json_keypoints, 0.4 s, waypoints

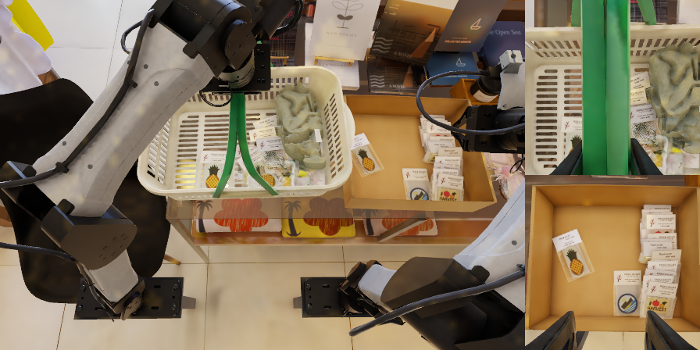R 252 -377 272, 49 0 -87, 0 -100 0, 44. L 332 9 283, 44 -3 -90, 1 -100 4, 26. Camera -22 -9 752, 37 -4 -93, -1 -100 4
{"right": {"points": [193.4, -376.2, 376.4, 252.0, -344.3, 271.6, 251.8, -408.8, 271.7]}, "left": {"points": [278.4, 12.8, 390.3, 332.0, -14.2, 283.9, 331.4, 31.6, 281.9]}}

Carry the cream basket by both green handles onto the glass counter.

{"right": {"points": [194.5, -376.1, 376.8, 252.3, -344.2, 271.4, 251.7, -409.1, 271.5]}, "left": {"points": [288.9, -10.0, 360.3, 351.5, -15.0, 257.6, 350.1, 4.9, 257.7]}}
